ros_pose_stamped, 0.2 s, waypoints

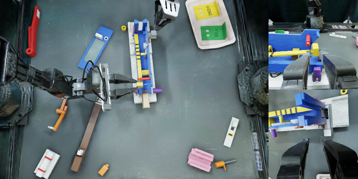R 207 -80 125, -33 38 -86, 92 -6 -38, 18. L 6 3 107, 4 -100 -1, -100 -4 5, 12. Camera -199 8 874, 24 0 -97, -4 -100 -1
right_pose: {position: {x: 0.2073, y: -0.0800, z: 0.1245}, orientation: {x: -0.728, y: -0.634, z: -0.001, w: 0.263}}
right_gripper: {position: 0.0184}
left_pose: {position: {x: 0.0059, y: 0.0032, z: 0.1074}, orientation: {x: 0.523, y: -0.480, z: 0.497, w: 0.500}}
left_gripper: {position: 0.0117}

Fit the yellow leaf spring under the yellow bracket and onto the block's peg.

right_pose: {position: {x: 0.2074, y: -0.0799, z: 0.1245}, orientation: {x: -0.727, y: -0.634, z: -0.001, w: 0.262}}
left_pose: {position: {x: 0.0055, y: 0.0010, z: 0.1067}, orientation: {x: 0.523, y: -0.480, z: 0.496, w: 0.500}}
left_gripper: {position: 0.0000}
